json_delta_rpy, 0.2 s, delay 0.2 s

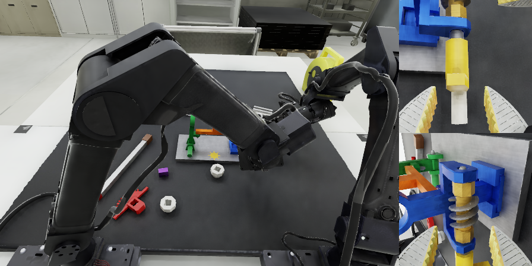R 364 -173 96, -1 87 -50, 0 -50 -87, 35. L 260 -130 90, 67 -18 -72, -1 -97 24, 33. Camera -155 38 522, 76 -1 -65, 2 -100 4

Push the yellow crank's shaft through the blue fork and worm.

{"left": {"position": {"x": -0.1, "y": -0.4, "z": 2.1}, "rotation": {"roll": -0.1, "pitch": 0.0, "yaw": -0.2}}}
